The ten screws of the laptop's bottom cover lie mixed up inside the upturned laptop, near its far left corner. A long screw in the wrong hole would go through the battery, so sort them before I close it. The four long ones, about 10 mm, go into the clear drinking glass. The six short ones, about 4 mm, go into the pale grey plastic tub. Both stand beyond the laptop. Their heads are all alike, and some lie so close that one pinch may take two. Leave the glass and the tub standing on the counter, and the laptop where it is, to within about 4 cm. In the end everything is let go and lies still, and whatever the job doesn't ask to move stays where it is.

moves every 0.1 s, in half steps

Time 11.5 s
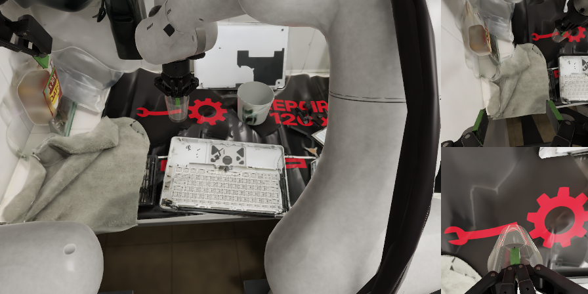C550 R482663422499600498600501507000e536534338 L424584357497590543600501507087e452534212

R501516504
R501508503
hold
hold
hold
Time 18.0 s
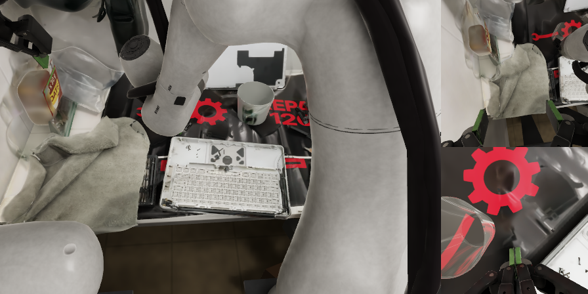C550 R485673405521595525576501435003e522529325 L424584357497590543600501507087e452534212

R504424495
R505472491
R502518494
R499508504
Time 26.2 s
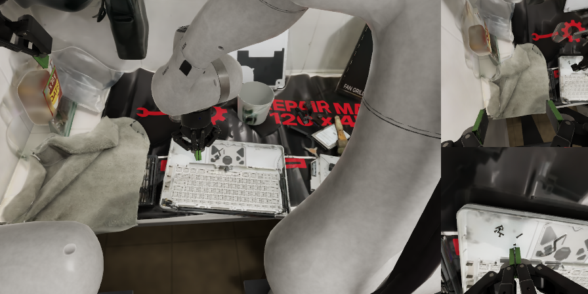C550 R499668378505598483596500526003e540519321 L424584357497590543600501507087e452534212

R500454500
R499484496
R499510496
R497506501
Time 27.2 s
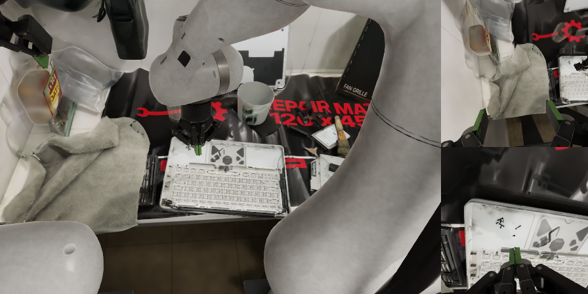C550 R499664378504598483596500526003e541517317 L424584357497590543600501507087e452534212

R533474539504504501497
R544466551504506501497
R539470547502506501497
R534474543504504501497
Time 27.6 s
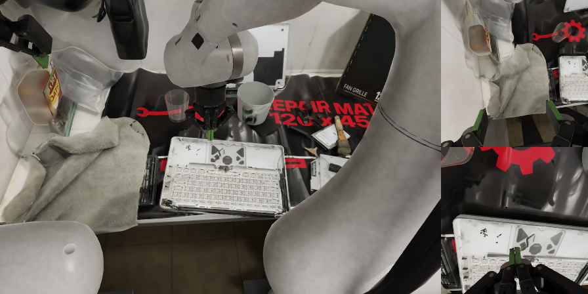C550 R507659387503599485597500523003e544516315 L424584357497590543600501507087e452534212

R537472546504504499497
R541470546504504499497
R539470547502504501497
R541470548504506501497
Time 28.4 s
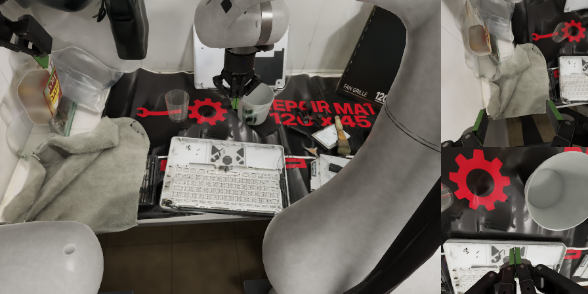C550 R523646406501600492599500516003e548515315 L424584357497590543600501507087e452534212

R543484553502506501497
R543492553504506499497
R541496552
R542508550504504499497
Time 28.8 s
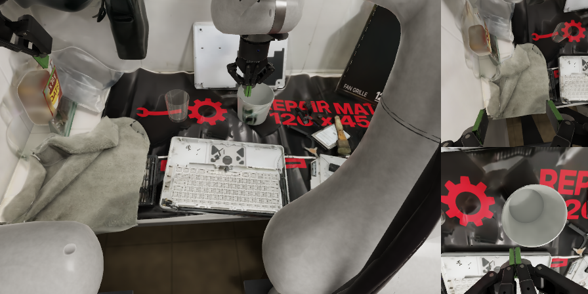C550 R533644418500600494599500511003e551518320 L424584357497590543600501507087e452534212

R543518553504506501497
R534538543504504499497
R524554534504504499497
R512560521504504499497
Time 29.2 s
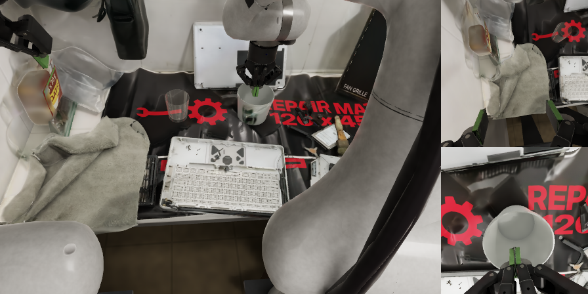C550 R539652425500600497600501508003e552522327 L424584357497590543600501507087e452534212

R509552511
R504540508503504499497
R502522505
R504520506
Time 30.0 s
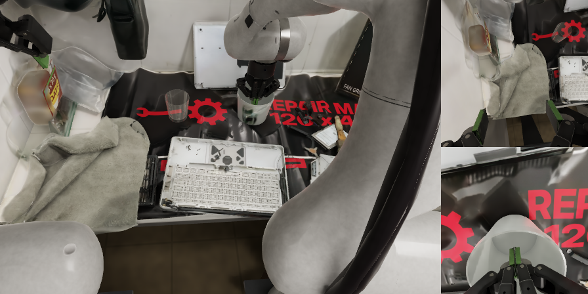C550 R541663426499600498600501506003e553527333 L424584357497590543600501507087e452534212

R502514505503502499497
R502516505
R503516503
R503510503
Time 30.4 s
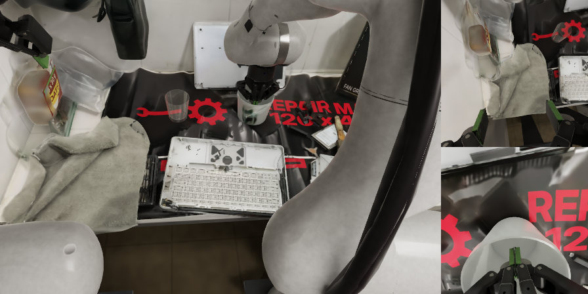C550 R541665427499600499600501505003e553528334 L424584357497590543600501507087e452534212

R502504505
R501502504
hold
hold
hold
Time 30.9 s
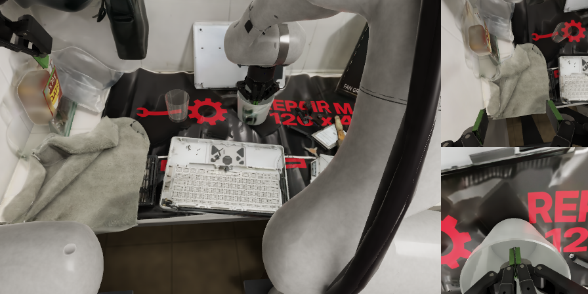C550 R541666427500600499600500505003e552528335 L424584357497590543600501507087e452534212

hold
hold
hold
hold
R500500500500500500514
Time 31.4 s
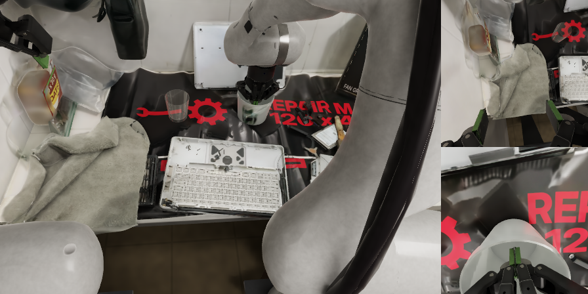C550 R541666427500600499600500505003e552528335 L424584357497590543600501507087e452534212

R500500500500500500510
R500498500500500500509
hold
R496462494
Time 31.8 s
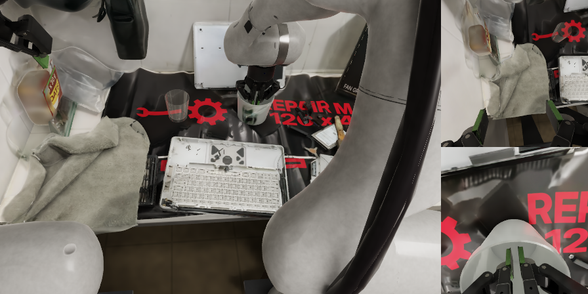C550 R541665428500600500600500505012e552527334 L424584357497590543600501507087e452534212

R493426489498502499500
R484394478494506500500
R478396471493506502500
R467438461493506502500
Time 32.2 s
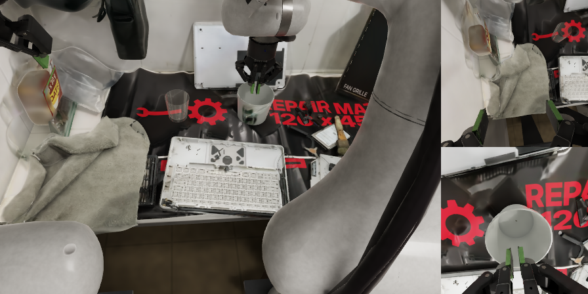C550 R538646424500600497600500501012e551520324 L424584357497590543600501507087e452534212

R459470452496506501500
R451498445496506501500
R450502447496506501500
R454510448496506501500
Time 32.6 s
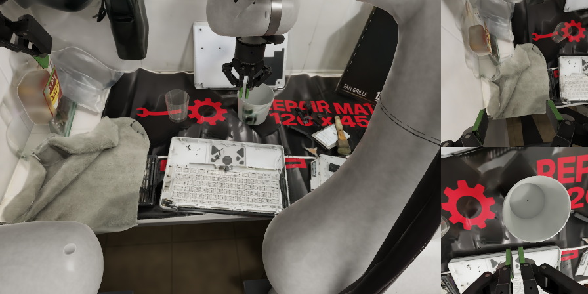C550 R529644415500600494600500497012e549517318 L424584357497590543600501507087e452534212

R455518447496506501500
R456524449495506502500
R457528452495506502500
R459530454496506501500
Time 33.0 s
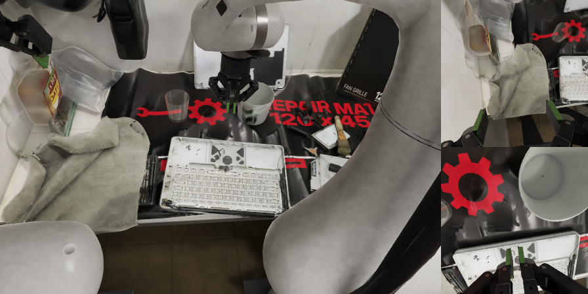C550 R520650403500599489600500493012e547516316 L424584357497590543600501507087e452534212

R457534454497506501500
R457534454497506501500
R460534455495506502500
R458532456495506502500
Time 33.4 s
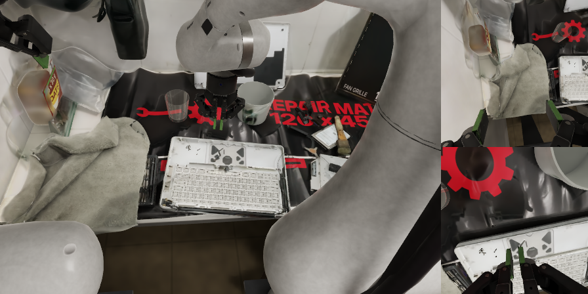C550 R511657394499599486599500488012e545517316 L424584357497590543600501507087e452534212

R458534456495506502500
R462532457
R468526464497504501500
R473518474
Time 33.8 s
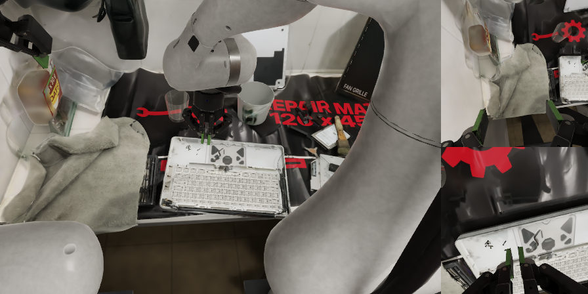C550 R504663386498599484599500485012e542517318 L424584357497590543600501507087e452534212

R486510487497502501500
R487510487
R488510485
R484510484499502502500
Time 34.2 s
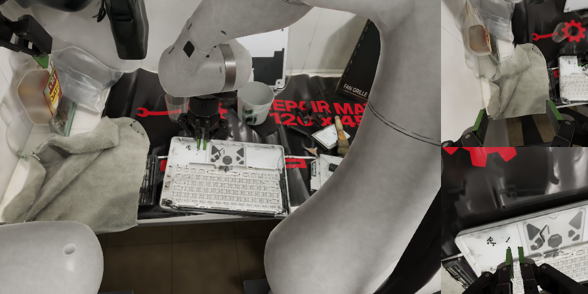C550 R501665383498599483599500485012e541518318 L424584357497590543600501507087e452534212

R487508487
R491508490
R491508490
R487508487498502499500
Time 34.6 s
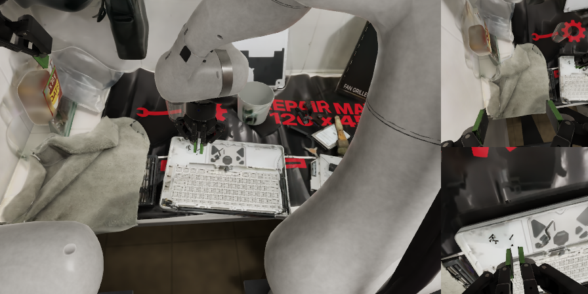C550 R499666381497599483599500484012e541518319 L424584357497590543600501507087e452534212

R489506488
R494504494
hold
hold
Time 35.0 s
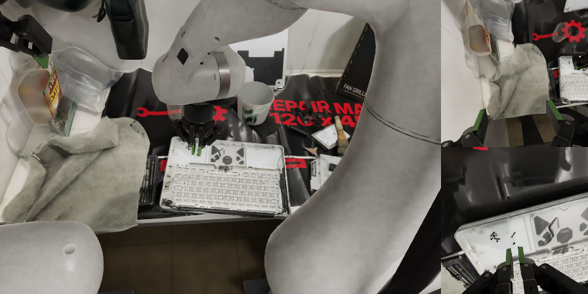C550 R498667380498598482599499483012e540519319 L424584357497590543600501507087e452534212

hold
R500508500
R500518500
R499520502
R499514502
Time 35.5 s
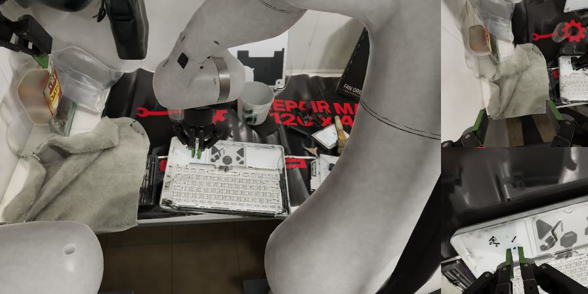C550 R498670380497598482599500483012e539520321 L424584357497590543600501507087e452534212

hold
R500502500
R500502500500500500487
R500502500499500502487
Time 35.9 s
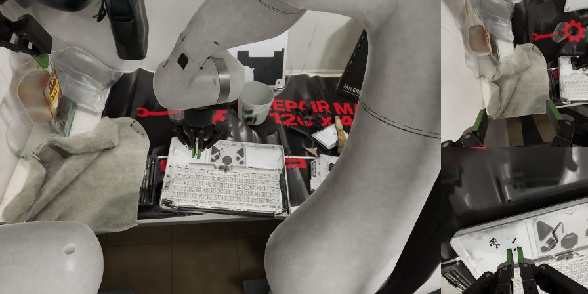C550 R498671380497598482599500483007e539520322 L424584357497590543600501507087e452534212

R500502500500500500489
hold
R500476500
R500450500
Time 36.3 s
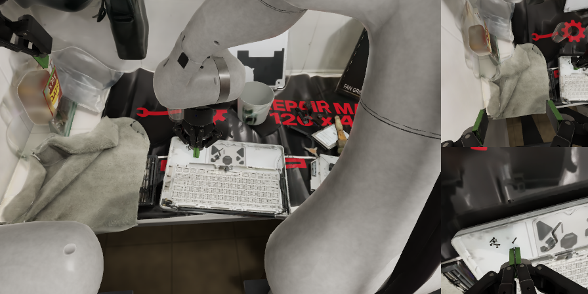C550 R498669380497598483599500483003e540520321 L424584357497590543600501507087e452534212

R501454496
R500480494
R501508496
R500506500
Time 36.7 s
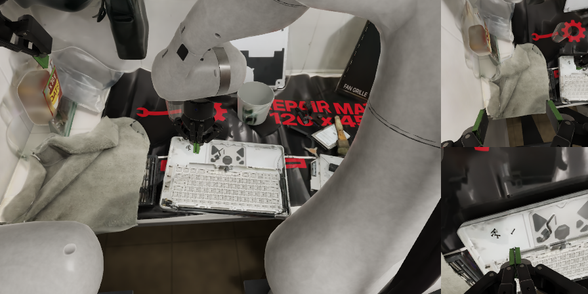C550 R498665380498598482599499483003e540518317 L424584357497590543600501507087e452534212

R500496500
R501496498
hold
hold
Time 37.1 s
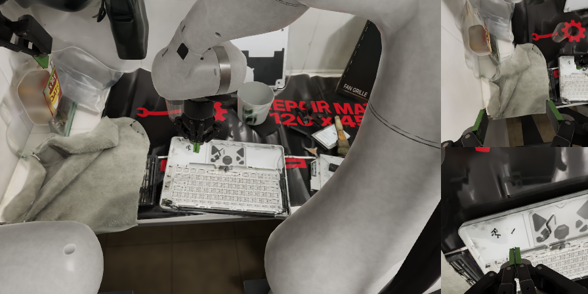C550 R498664380497598482599500483003e541517317 L424584357497590543600501507087e452534212

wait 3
R517488518502502501497
R534476537504504501497
R545466549504504499497
R540468545503504499497
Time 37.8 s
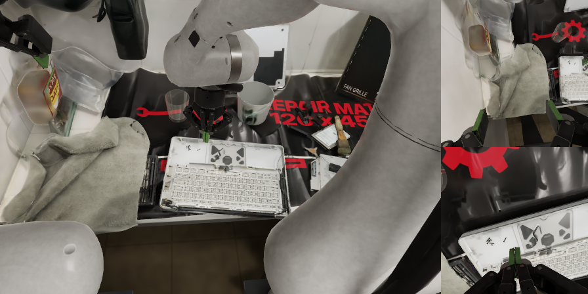C550 R505659387496599485598501480003e543516316 L424584357497590543600501507087e452534212

R536472544503504499497
R541472546505504498497
R545470547
R540470543505502498497
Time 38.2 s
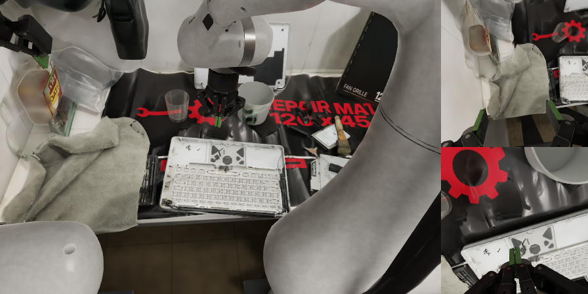C550 R513653396497599488597501478003e545516315 L424584357497590543600501507087e452534212

R540470545503504499497
R544472545503504497497
R541472546503504497497
R541476548505504498497
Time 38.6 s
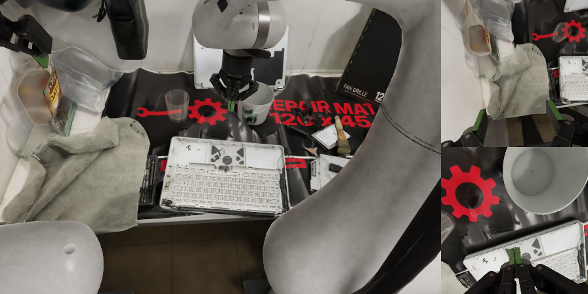C550 R521647406497600491597500474003e548516315 L424584357497590543600501507087e452534212

R543482548
R546486550503502499497
R545492553503504497497
R546498552505504498497
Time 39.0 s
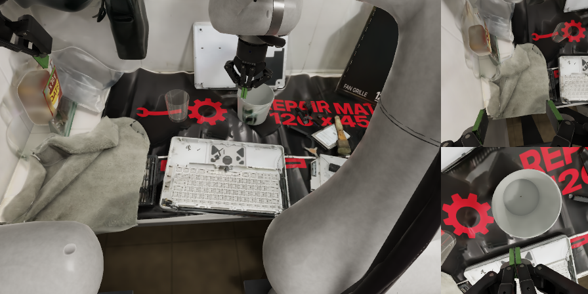C550 R530644415497600494596501472003e549517318 L424584357497590543600501507087e452534212

R544510551503504497497
R544518551503504499497
R534538543505504498497
R523554531505504498497
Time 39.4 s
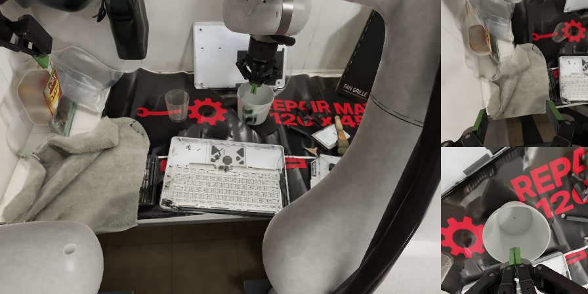C550 R538647424498600496595501469003e551520325 L424584357497590543600501507087e452534212

R513560517505502498497
R509552511503502497497
R506540508503502497497
R502522505
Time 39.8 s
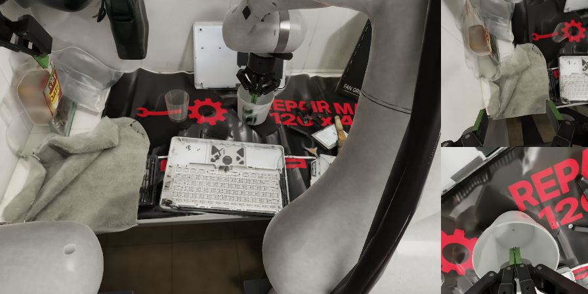C550 R540659426499600498595500468003e551525331 L424584357497590543600501507087e452534212

R504520506
R504518506
R504524506503502499497
R502522507
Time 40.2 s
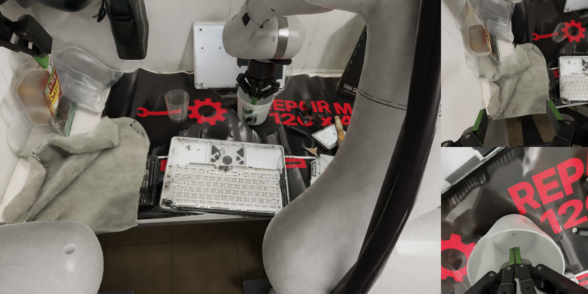C550 R540662427499600499594501467003e551526333 L424584357497590543600501507087e452534212

R502516505
R502514505
R504516506
R504516506
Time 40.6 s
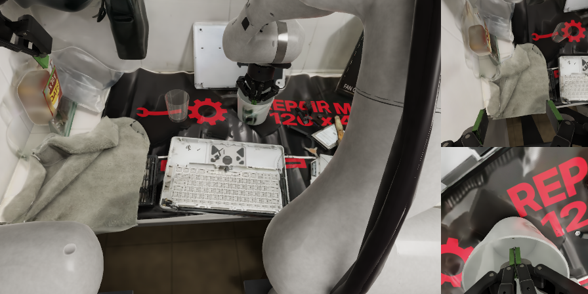C550 R541665427499600499594501467003e550527334 L424584357497590543600501507087e452534212

R502510505
R501504504
hold
hold
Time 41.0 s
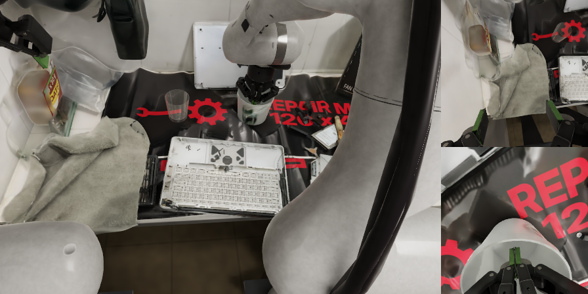C550 R541666427499600499594501467003e550528335 L424584357497590543600501507087e452534212

hold
hold
hold
hold
R500500500500500500514
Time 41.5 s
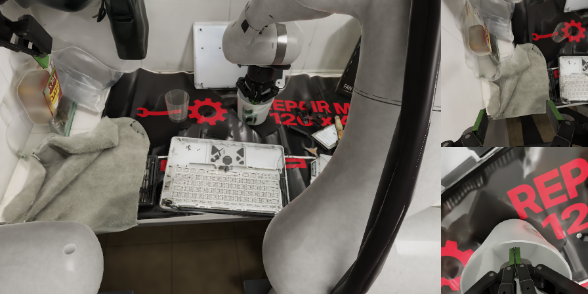C550 R541666427499600499594500467003e550528335 L424584357497590543600501507087e452534212

R500500500500500500510
R500498500500500500509
hold
R498462495498502499500
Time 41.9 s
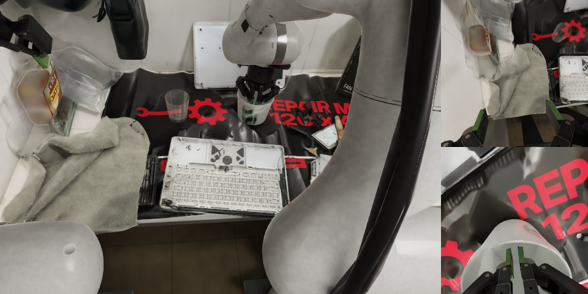C550 R541666427499600500594500467012e550528335 L424584357497590543600501507087e452534212

R492428491
R485396482496504501500
R479398474495506502500
R468438464494504504500
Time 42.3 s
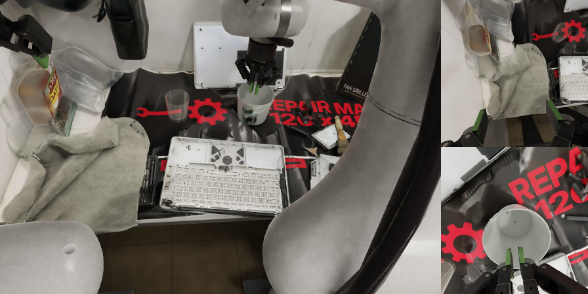C550 R538647424499600497593500464012e550520324 L424584357497590543600501507087e452534212

R460466457495504502500
R452496450495504502500
R452500450495504502500
R454508448495506502500
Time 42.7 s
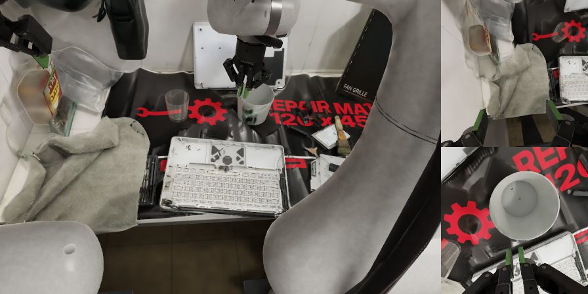C550 R528645415498600494592500461012e548517319 L424584357497590543600501507087e452534212

R455514451497506503500
R453524452497504503500
R457528454497504503500
R458530456495506502500
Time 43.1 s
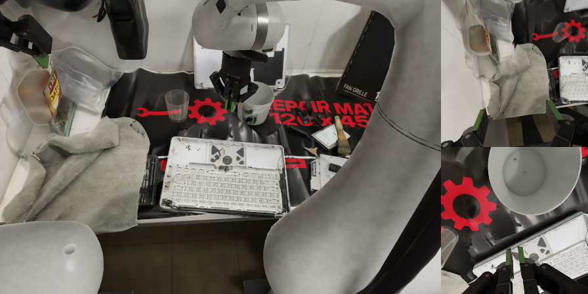C550 R519650405496599491591499457012e546516317 L424584357497590543600501507087e452534212

R459532459497506503500
R457534458497504503500
R457536458497504503500
R457534458496506505500
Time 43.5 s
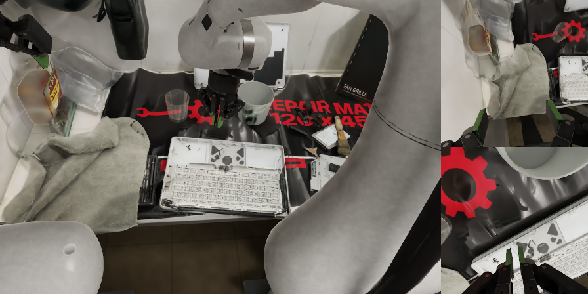C550 R512656397495599488589499455012e544517317 L424584357497590543600501507087e452534212

R459532460496506505500
R462530462497504503500
R467526467497502501500
R472520476497504501500
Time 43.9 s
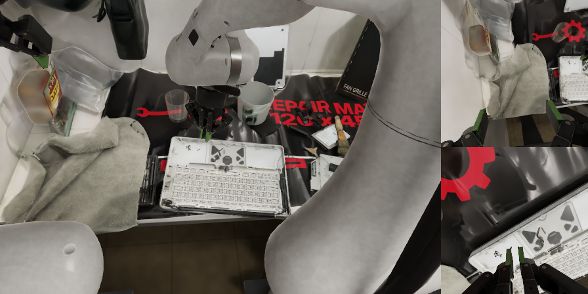C550 R503663389493599486588500452012e542518318 L424584357497590543600501507087e452534212

R487512487
R489510490
R487510487
R484512484
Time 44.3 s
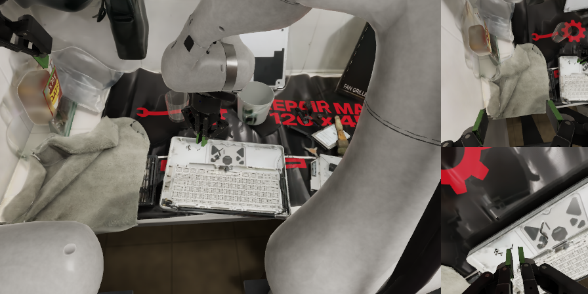C550 R501665387492599485587499451012e541518319 L424584357497590543600501507087e452534212

R487508487499500502500
R491506490
R491506490
R489508490499502502500
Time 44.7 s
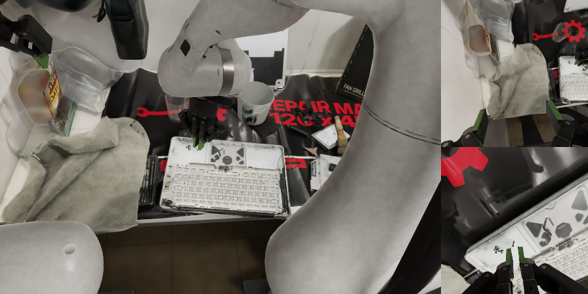C550 R499667385492599485587500451012e540519319 L424584357497590543600501507087e452534212

R491508490
R494504494
R497502497
hold
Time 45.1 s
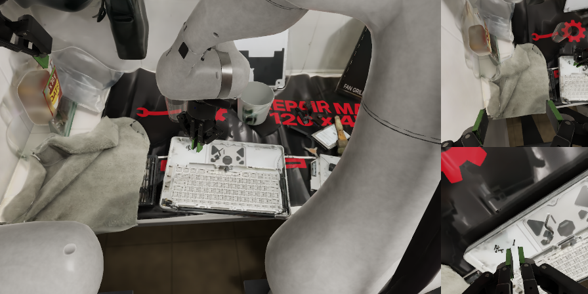C550 R498668384492598485587500450012e540519320 L424584357497590543600501507087e452534212

hold
R498508499
R496518499
R498520499
R497512501
R499502502
